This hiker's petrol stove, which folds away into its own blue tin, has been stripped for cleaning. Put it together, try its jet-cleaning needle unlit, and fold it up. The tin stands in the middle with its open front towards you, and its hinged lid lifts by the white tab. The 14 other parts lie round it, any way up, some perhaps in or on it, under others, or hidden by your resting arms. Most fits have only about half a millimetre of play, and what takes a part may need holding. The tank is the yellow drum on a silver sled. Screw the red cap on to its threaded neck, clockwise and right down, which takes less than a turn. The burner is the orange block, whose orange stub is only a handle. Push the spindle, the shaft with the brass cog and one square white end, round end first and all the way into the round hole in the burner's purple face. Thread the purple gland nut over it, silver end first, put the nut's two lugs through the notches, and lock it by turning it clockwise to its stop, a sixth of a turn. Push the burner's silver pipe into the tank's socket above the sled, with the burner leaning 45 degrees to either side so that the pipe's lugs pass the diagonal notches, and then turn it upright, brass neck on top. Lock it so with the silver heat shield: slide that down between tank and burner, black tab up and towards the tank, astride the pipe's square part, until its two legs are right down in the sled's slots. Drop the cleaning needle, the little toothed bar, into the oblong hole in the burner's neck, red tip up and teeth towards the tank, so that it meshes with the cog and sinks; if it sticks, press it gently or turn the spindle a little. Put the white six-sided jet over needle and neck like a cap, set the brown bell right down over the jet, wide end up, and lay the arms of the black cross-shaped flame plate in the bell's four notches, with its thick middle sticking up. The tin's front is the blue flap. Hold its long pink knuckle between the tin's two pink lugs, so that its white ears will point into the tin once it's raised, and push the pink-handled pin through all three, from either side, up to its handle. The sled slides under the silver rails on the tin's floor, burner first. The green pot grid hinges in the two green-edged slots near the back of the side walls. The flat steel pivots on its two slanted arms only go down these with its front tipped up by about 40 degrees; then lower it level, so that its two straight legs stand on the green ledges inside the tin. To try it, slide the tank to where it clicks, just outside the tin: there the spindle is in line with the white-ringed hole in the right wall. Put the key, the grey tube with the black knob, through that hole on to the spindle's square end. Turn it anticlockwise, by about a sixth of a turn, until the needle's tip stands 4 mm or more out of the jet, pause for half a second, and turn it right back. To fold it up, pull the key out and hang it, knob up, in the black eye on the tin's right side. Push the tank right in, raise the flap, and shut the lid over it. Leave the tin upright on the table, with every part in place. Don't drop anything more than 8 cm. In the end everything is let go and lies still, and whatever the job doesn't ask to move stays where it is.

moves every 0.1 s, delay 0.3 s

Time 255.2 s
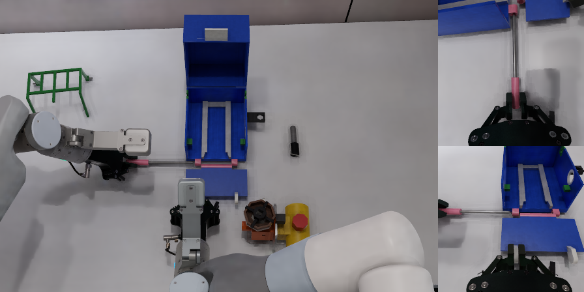C564 R491755349500547588600500500006e552675295 L459758367550584521500524403010e408682279

R500502499
R500502499
R500501499
R500501499
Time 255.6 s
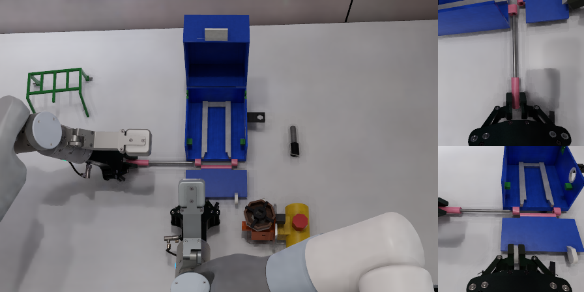C564 R491756349500547588600500501006e552676295 L459758367550584521500524403010e408682279

hold
hold
R499501498
R499501497
R499500498
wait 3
R500500503
R500500506
R500500506
R501500507501501501495
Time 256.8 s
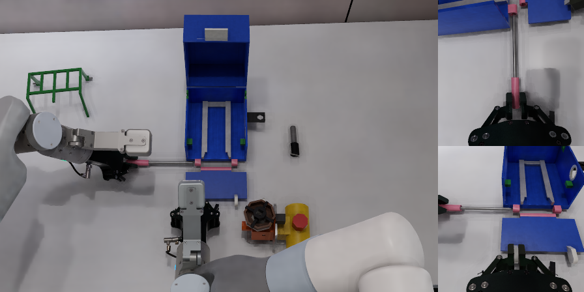C564 R490756349499548588600500501006e552676295 L459758367550584521500524403010e408682279

R500500500500500500495
R500500500
hold
hold
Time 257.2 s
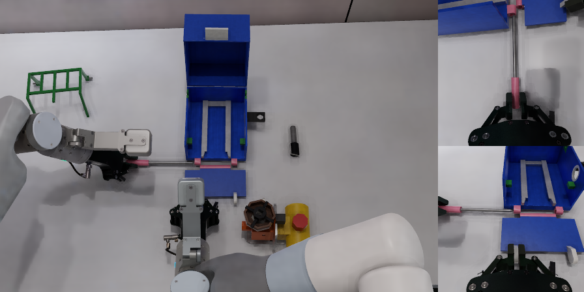C564 R490757350499548588600500501006e552676295 L459758367550584521500524403010e408682279

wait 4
R499498500501501501495 L499500502
R499497501502502501495 L499500504500500501490
R499498501 L500500502
hold
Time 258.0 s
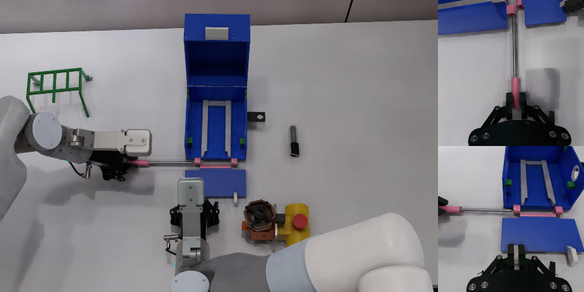C564 R490756350500547588600500500006e552676295 L459758367550584521500524403010e408682279

hold
hold
hold
R500500502
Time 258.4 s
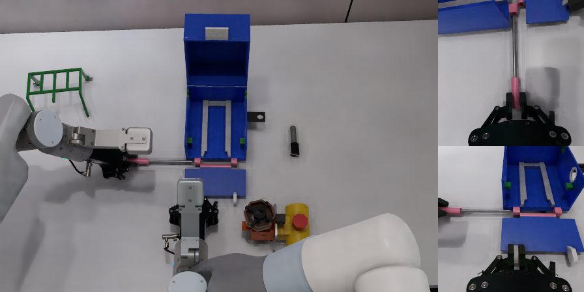C564 R490756350500546589600501499006e551676295 L459758368549585521500524403010e409682279

R500500503
R500500505
R500500505499500500495
R501500505
R501500505
R501500503
hold
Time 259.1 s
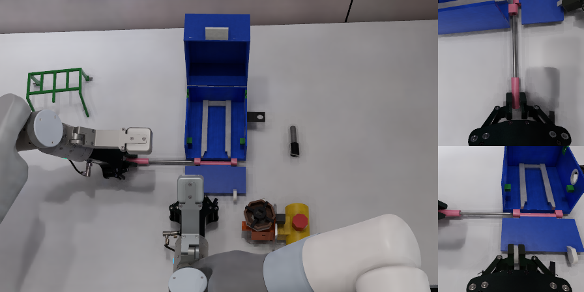C564 R490756352500547588600501499006e551676295 L459758368549585521500524403010e409682279

hold
hold
L503500500
R500500499499500500495 L506500500
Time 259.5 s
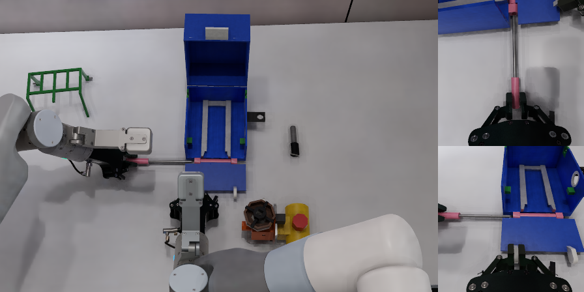C564 R490756353500547588600501499006e552676295 L459758368549585521500524403010e409682279

L507500500
L508500501
L509499501
L508499501
L508499500
L509500500
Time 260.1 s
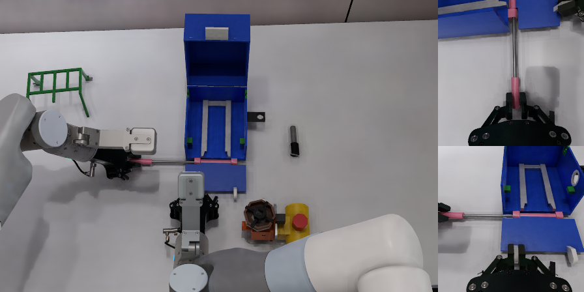C564 R490756353500547588600501499006e552676295 L461758368549585520500524403010e410682280

L509500500
L509500500
L510499500
L511499500
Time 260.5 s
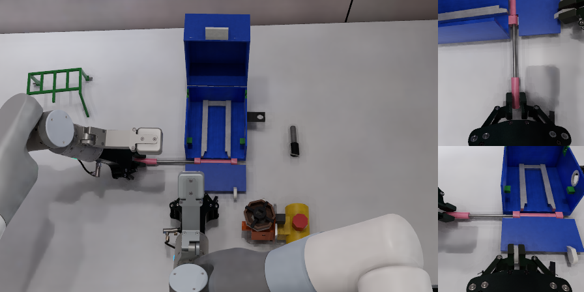C564 R490756353500547588600501499006e552676295 L463758368548585521500524403010e411682280

L511499500
L510499500
L510499500
L510499500
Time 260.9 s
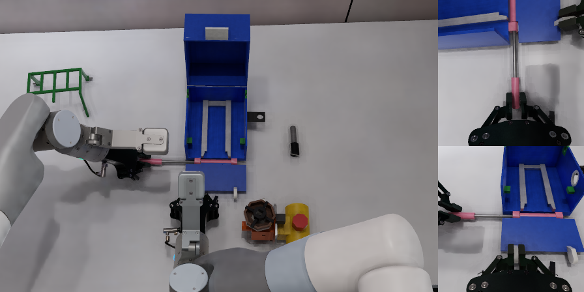C564 R490756353500547588600501499006e552676295 L466759368548585521500524403010e412682280

L512499500
L511499500
L511499500
L511499500
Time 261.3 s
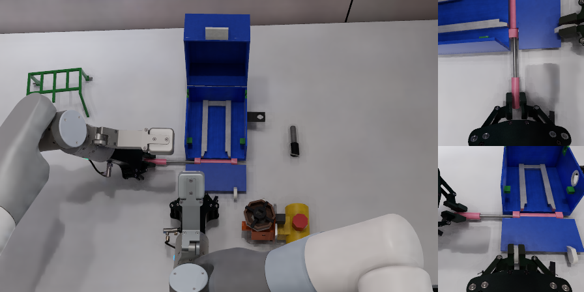C564 R490756353500547588600501499006e552676295 L468759368548585521500524403010e413682281

L511499500
L511499500
L511499500
L511499500
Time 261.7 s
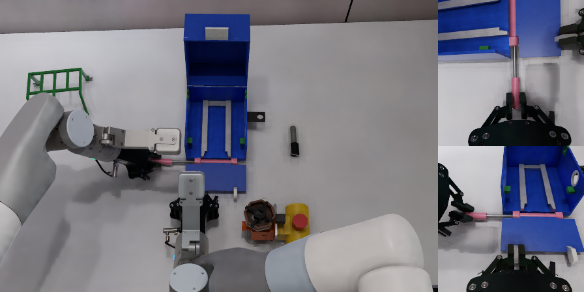C564 R490756353500547588600501499006e552676295 L471758368548585521500524403010e414682281

L510499500
L511499500
L511499500
L511499499
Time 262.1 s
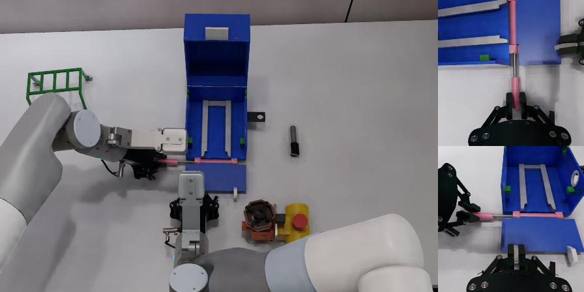C564 R490756353500547588600501499006e552676295 L473758368548585521500524403010e415682282

L511499499
L511499500
L512499500
L511500500
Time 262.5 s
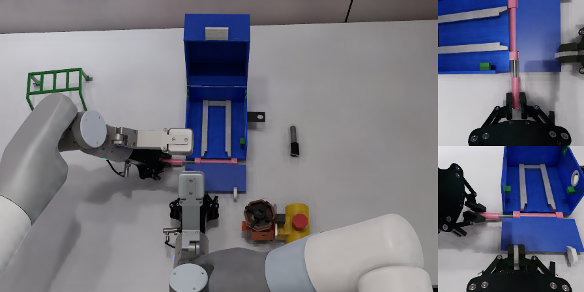C564 R490756353500547588600501499006e552676295 L476758368548585521500524403010e417682282

L510500499
L510499499
L510499500
L510499500500501499490
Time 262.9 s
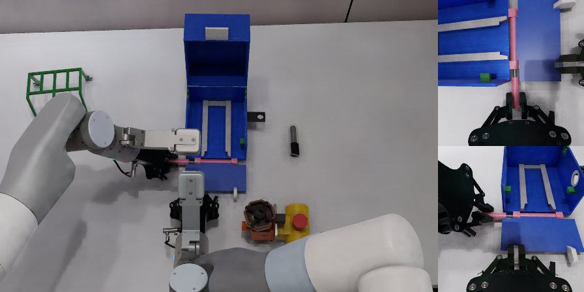C564 R490756353500547588600501499006e552676295 L479758368548585521500524403010e418682283

L508500500
L504500500
L504499499
L503499499
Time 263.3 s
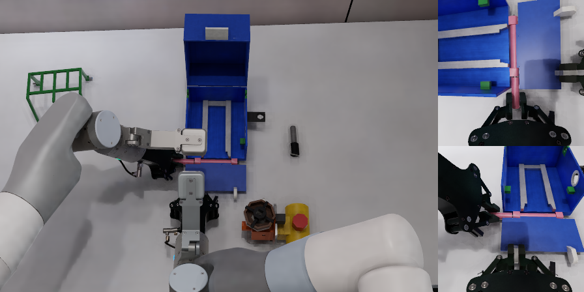C564 R490756353500547588600501499006e552676295 L481758368548585520499524403010e419682283

L503500499
L503500499
L503499500
L502499500
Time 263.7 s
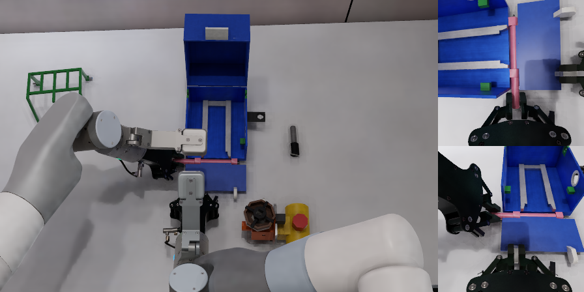C564 R490756353500547588600501499006e552676295 L482758368549585520499524403010e419682283

R500500500499500500514 L502499500500500500514
R500500500499500500512 L502499499500500500507
R501500501500500500510 L502500500500500500505
R503500502
R502500502
hold
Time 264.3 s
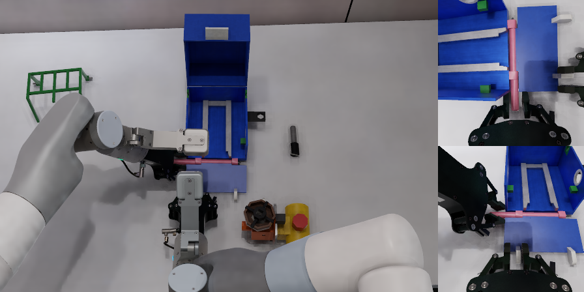C564 R489756352500548588600501500017e552676295 L483758368549585520499524403018e420682283

hold
R501495495 L497497499
R501489490 L495494498
R501482487501497499500 L491489498
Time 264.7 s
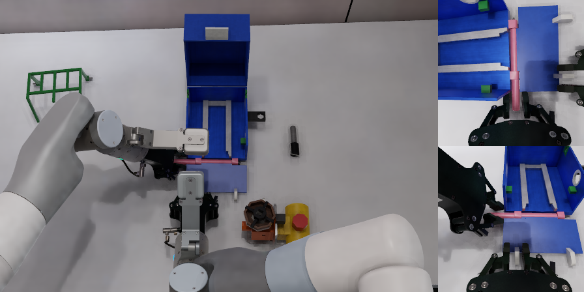C564 R490756353500548588600501500017e552675295 L483758368549585520499524403018e419682283

R502476486501495498500 L489485498
R506473495502490494500 L489483498
R508472505503486492500 L490483498
R515467514505482489500 L494490499
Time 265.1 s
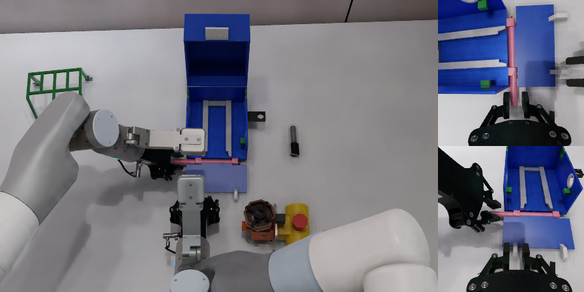C564 R491750348498547588600499502017e555670295 L480755366549585520499523403018e417680282

R518461517505478486500 L497496500
R523460518506475484500
R524460518507474484500
R526469513507474483540e551470475
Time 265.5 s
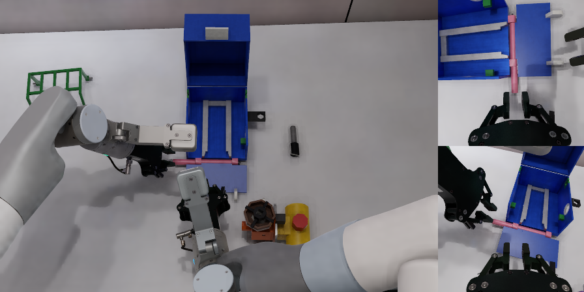C564 R494739350481545587594483529017e565657293 L478751366549585520499524403018e413678281

R525474511508474483540e550480474
R528485507506475484532
R527488505506475484513
R527489505507475483500e535495475
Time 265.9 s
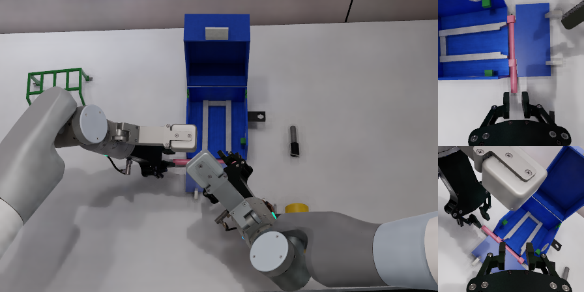C564 R501727355457545578568459561047e582643285 L478751366549585520499524403018e413678281

R526491505507474483500e536504477
R526493504506475485500
R525494503506475485500
R525497501506474484500e512503491
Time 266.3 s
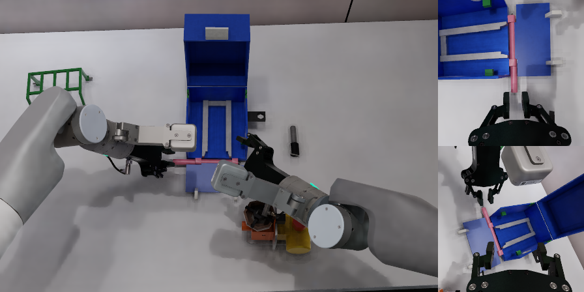C564 R509725354440552561526441576060e595639277 L477751366549585520499524403018e413678281

R525498501507474483500e508505495
R523501501507474484500
R522504499506474484500
R522510495505474483500
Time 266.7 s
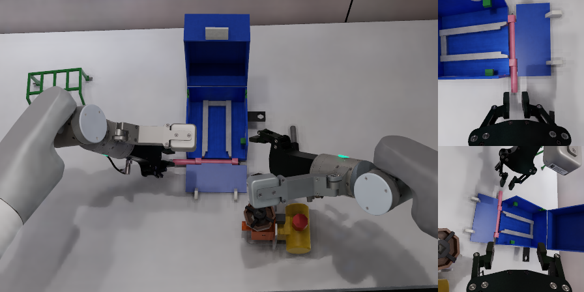C564 R518724353433563540481433572060e600640273 L477751366549585520499524403018e413678281

R522514492505473483500e499511507
R522522488506472483500e502518508
R521527486506474485500
R519533482504475485500
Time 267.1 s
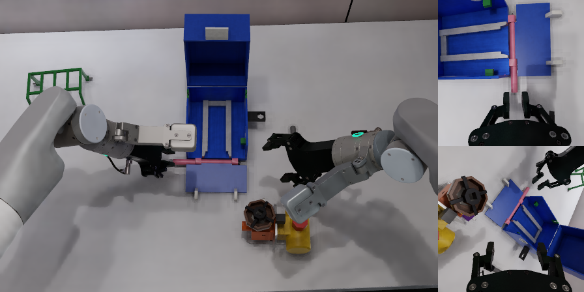C564 R527727350438576519440438550060e599640274 L477751366549585520499524403018e413678281

R517534481504476485500
R513530483503480488500e506521504
R509525484502484491500e510524501
R505518489501490496500
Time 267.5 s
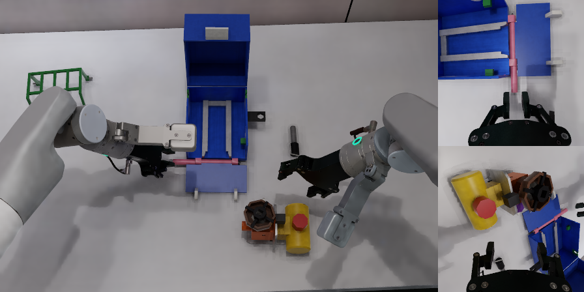C564 R537739344452588506414452518060e599646277 L477751366549585520499524403018e413678281

R503513491500494497500
R501505496
R499502497e503506499
R499501498e503506499
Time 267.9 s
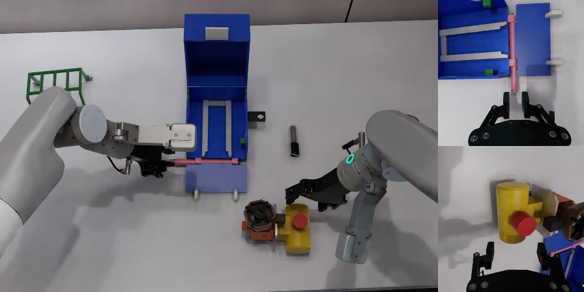C564 R540746340461592501408461502060e601651278 L477751366549585520499524403018e413678281

R499501498
R499501498
hold
hold
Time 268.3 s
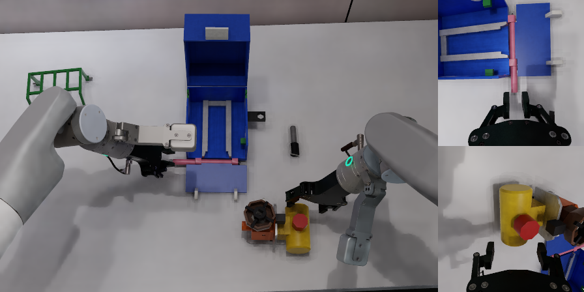C564 R540746339461592501408461502060e601653278 L477751366549585520499524403018e413678281

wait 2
R497507500
R494513500
R494515499
R496511499e502511501
R497508500e503511501
R498508501
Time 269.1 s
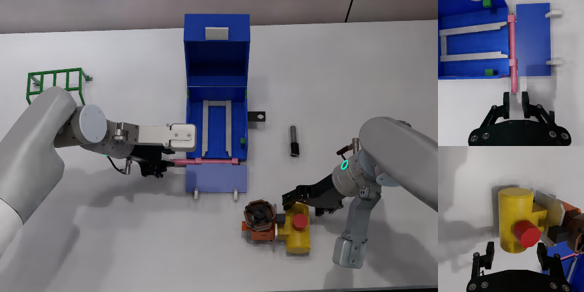C564 R538750338461592501408461501060e601654279 L477751366549585520499524403018e413678281

R499508501
R498507501
R498507501
R498506501
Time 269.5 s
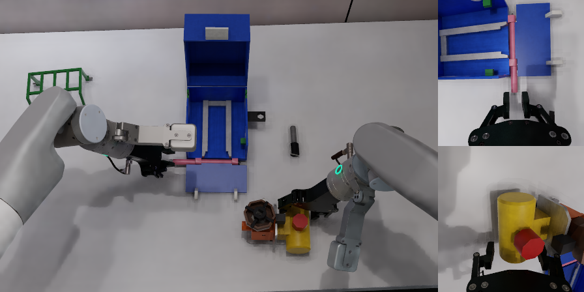C564 R537753338461592501408461501060e600657279 L477751366549585520499524403018e413678281

R499503501500500501460
R499500501500500501460
R501500501500501500460
R501500501500501500460
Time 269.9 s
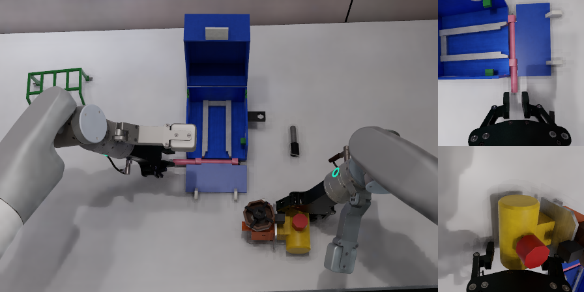C564 R536756338460592501408460501049e600658280 L477751366549585520499524403018e413678281

R501500501501500500460
R501499501501500500460
hold
hold
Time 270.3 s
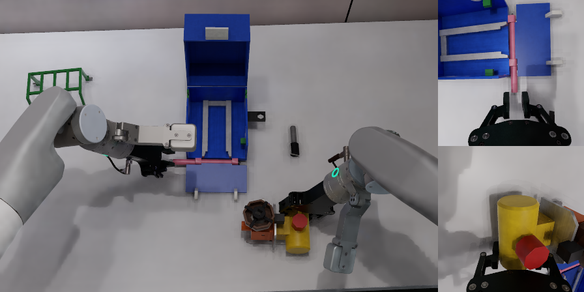C564 R536756338460592501408460501044e600659280 L477751366549585520499524403018e413678281

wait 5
R499494500
R499488500
R498489500
R498494501
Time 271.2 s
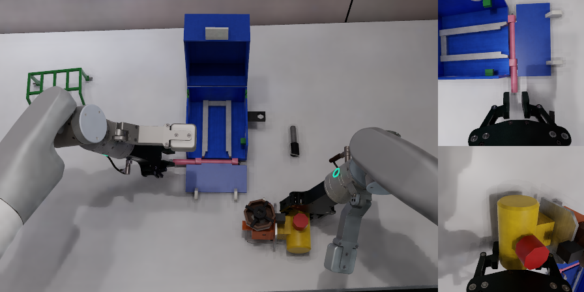C564 R537755338461592501408461501044e600658280 L477751366549585520499524403017e413678281

R498498500
R498498500
R498498500
R498498500
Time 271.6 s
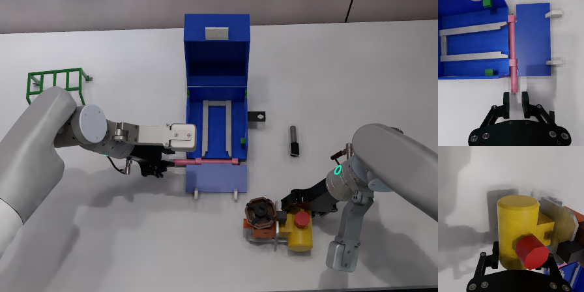C564 R536753338461592501408461501044e601657279 L477751366549585520499524403017e413678281

R498499500
R498499500
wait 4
R498495501500503500490 L501494503500498497500
R496490501500505500490 L503488505500496494500
R494485501500509500490 L505481509499492489483
R492484501500514500490 L507478510498490485483
R487484502500521500490 L508479515498486480491
R483486502500526500490 L509481518498483477500
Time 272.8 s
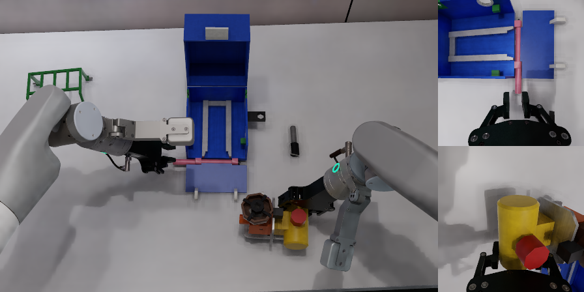C564 R534749339460592504409460509044e601655278 L479746368555581523507523403010e411679280

R480490501499528500490 L510489517497482475500
R479493500499528500490 L511494516497483475500
R481496500500524499490 L510505514497485478500
R482498499500521499490 L510512512498486480500
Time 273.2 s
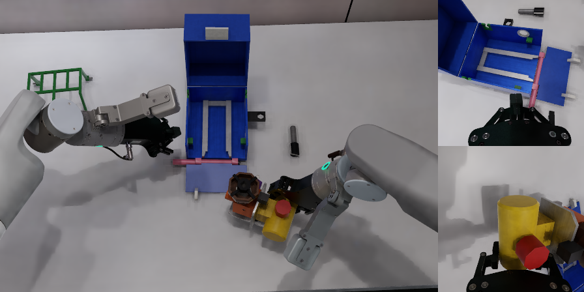C564 R528744341464592518419460542044e601652277 L483737375571561536535514408000e408685278

R483499500500521500490 L505512506498492488500
R482501500500522500490 L503509500498498496500
R480503500499525500490
R476504500499528500490
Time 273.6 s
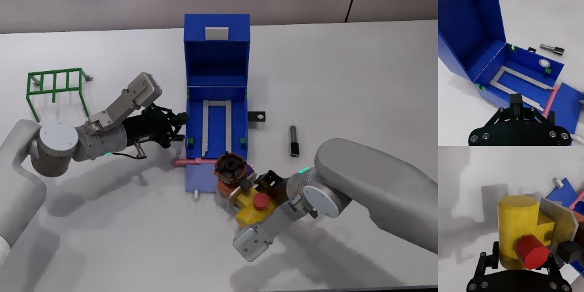C564 R521742342473592529439460568044e597651280 L486740380576543549554500416000e408693276

R475508500500529500490
R475512500500528500490
R479515500499524500490
R481515499499519500490
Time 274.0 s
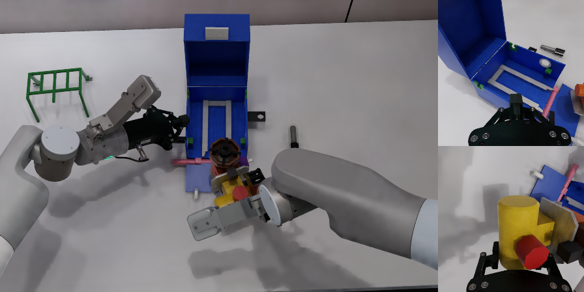C564 R513743343487592538472460587044e589655286 L486740381576543549554500416000e408695275

R487512499499513500490e480514509
R491509499499508501490e485505505
R498503502501503499490
R500500503
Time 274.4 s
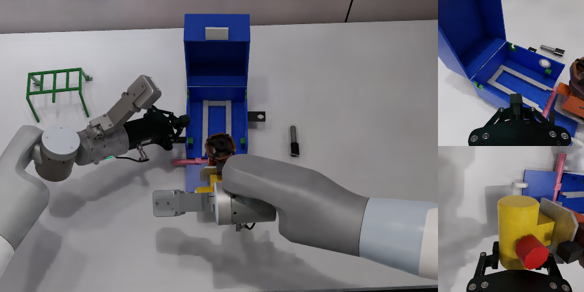C564 R506748343498592539500461592044e579662292 L486740381577542548554500416000e408695275

hold
hold
R502501502
R502501502
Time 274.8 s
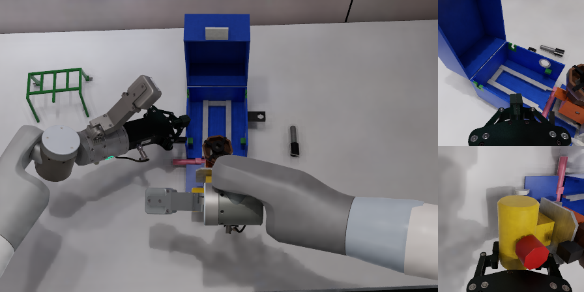C564 R506749343499592539501461592044e577663292 L486740381577542548554499416000e408695275

R501500501
hold
hold
hold
hold
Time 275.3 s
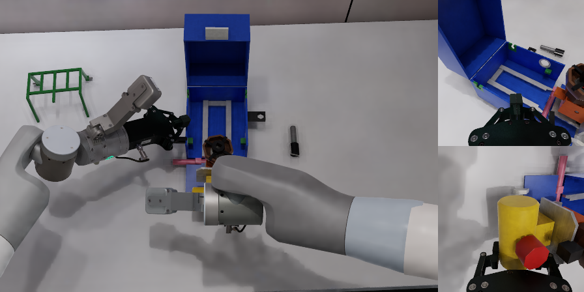C564 R506749344499592540501460592044e577663292 L486740381577542548554499416000e408695275

R501503504 L500504500
R502504507 L500507500
R503504506 L500507499
R501503505e495488500 L500508499
R500502506500499500490e493486501 L500509500
R501499509 L499510499
R501500508 L499506499
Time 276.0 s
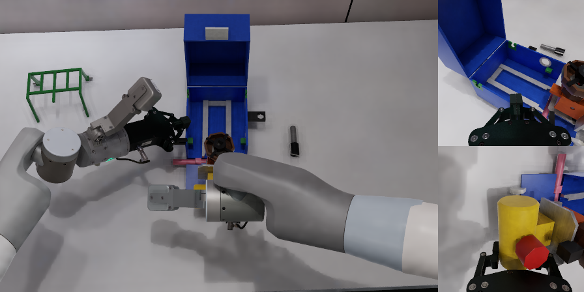C564 R506751345499592539501461592044e576662293 L486741381577542549554499416000e409696275

R501503506 L499504499
R500503503e495493500 L499504499
R501502501e496493500 L499504499
L499504499
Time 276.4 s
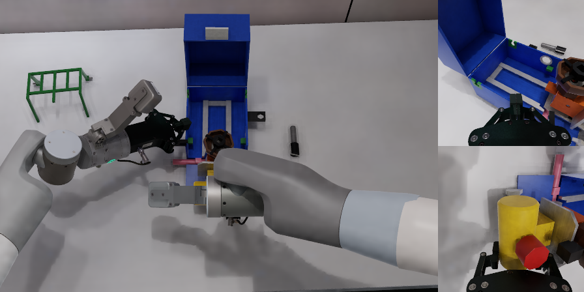C564 R507751348499592540500460592044e574660293 L487743381577541549554499416000e409696276

L499504499
L499504499
L499504499
L499504499
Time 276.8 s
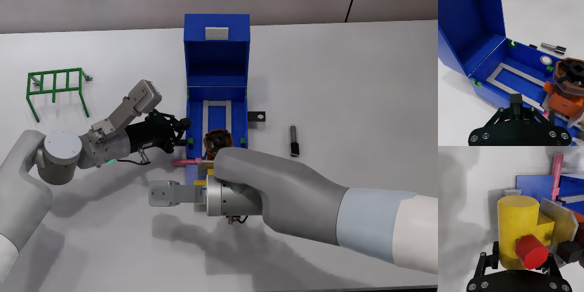C564 R507751348499592540500460592044e573658293 L487743381577541549554499416000e409696276

L499504499
R500500503 L499504499
R500500506 L499504499
R500500506 L499504499
R500500507 L499504499
R500500508e491489500 L499504499
R501500507e491488500 L499504499
R501500506 L499504499
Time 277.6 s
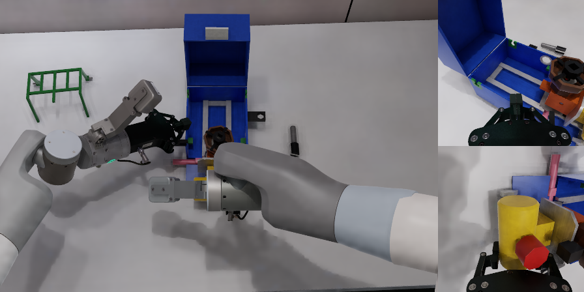C564 R506751350499592539500461592044e571657293 L487743381577541549554499416000e409696276

R501500507 L499504499
R500500507 L499504499
R500500507 L499504499
R501500508e492493500 L499504499
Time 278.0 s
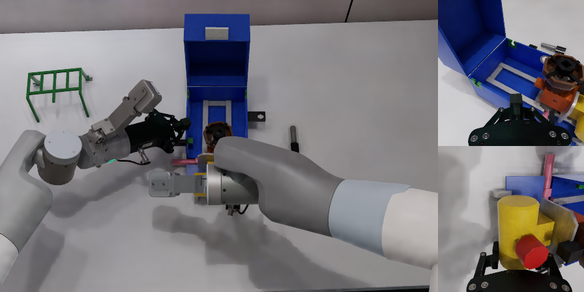C564 R506751353499592539500461592044e569655293 L487743381577541549554499416000e409696276

R501500507e492493500 L499504499
R501500507 L499504499
R500500508 L499504499
R500500507 L499504499
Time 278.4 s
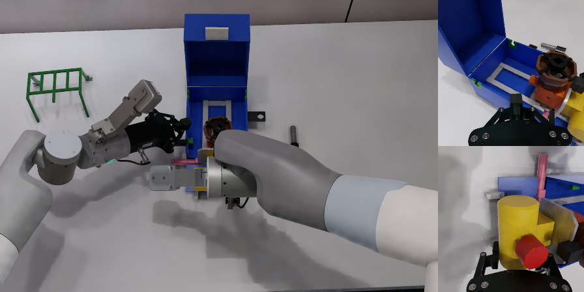C564 R507751356499592540500460592044e567653293 L487743381577541549554499416000e409696276

R501500507 L499504499
R501500508 L499504499
R501500508 L499504499
R500500508 L499504499
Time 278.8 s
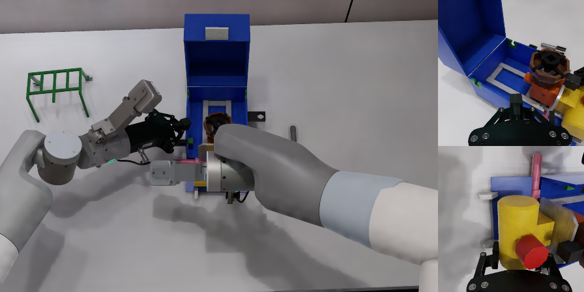C564 R506751358499592539500461592044e565653293 L487743381577541549554499416000e409696276

R500500508 L499504499
R501500507 L499504499
R501500508 L499504499
R501500509 L499504499
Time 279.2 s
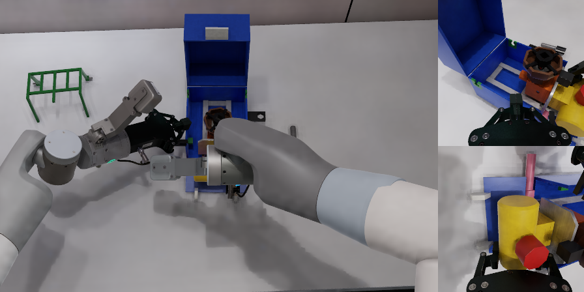C564 R506751360499592539500461592044e564653294 L487743381577541549554499416000e409696276

R500500508 L499504499
R500500504 L499504499
R501500502 L499504499
L499504499
